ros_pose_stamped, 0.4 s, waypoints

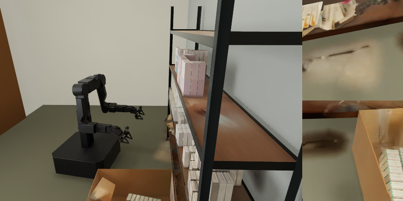R 602 -267 -140, 83 -8 -54, -2 -99 12, 99. L 599 277 -138, 83 11 -55, 4 -99 -13, 99. Base. Camera 1123 -1821 854, -19 92 -34, 98 20 0
right_pose: {position: {x: 0.6020, y: -0.2672, z: -0.1402}, orientation: {x: 0.879, y: 0.022, z: 0.474, w: 0.057}}
right_gripper: {position: 0.0992}
left_pose: {position: {x: 0.5995, y: 0.2768, z: -0.1380}, orientation: {x: -0.880, y: 0.014, z: -0.470, w: 0.069}}
left_gripper: {position: 0.0993}
base: {forward: 0.0000, left: 0.0000, turn_left: 0.000}

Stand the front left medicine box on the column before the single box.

right_pose: {position: {x: 0.6020, y: -0.2672, z: -0.1403}, orientation: {x: 0.879, y: 0.022, z: 0.473, w: 0.057}}
base: {forward: 0.0193, left: -0.0043, turn_left: 0.021}
